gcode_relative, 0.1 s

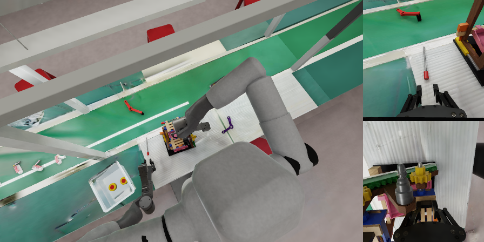R 261 4 110, -13 -1 -99, -99 11 12, 22. L 262 251 36, 81 -25 -53, -30 -96 0, 25. Camera 129 95 1014, 26 -13 -96, -45 -89 0

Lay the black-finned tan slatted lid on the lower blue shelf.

T1 G91 G1 X0.0 Y0.0 Z0.0 A0.0 B0.0 C0.0 S36.7
